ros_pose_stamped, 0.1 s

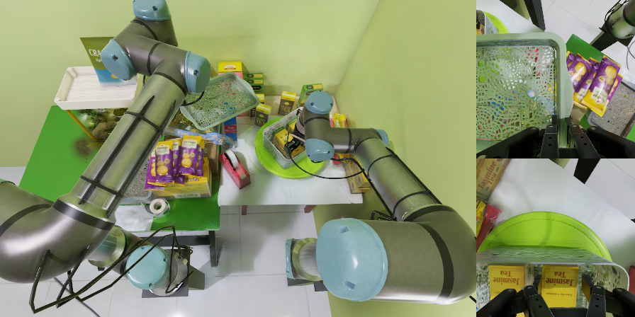R 428 -198 147, 10 3 -99, -56 83 -3, 61. L 473 213 382, 0 -1 -100, -54 84 0, 13. Camera -83 43 1013, 48 -1 -88, -3 -100 -1
right_pose: {position: {x: 0.4284, y: -0.1979, z: 0.1469}, orientation: {x: -0.294, y: 0.954, z: -0.002, w: 0.053}}
right_gripper: {position: 0.0615}
left_pose: {position: {x: 0.4733, y: 0.2132, z: 0.3825}, orientation: {x: 0.284, y: -0.959, z: 0.003, w: 0.001}}
left_gripper: {position: 0.0131}

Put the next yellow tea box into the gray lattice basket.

right_pose: {position: {x: 0.4292, y: -0.1983, z: 0.1739}, orientation: {x: -0.294, y: 0.954, z: -0.002, w: 0.053}}
right_gripper: {position: 0.0697}
left_gripper: {position: 0.0001}
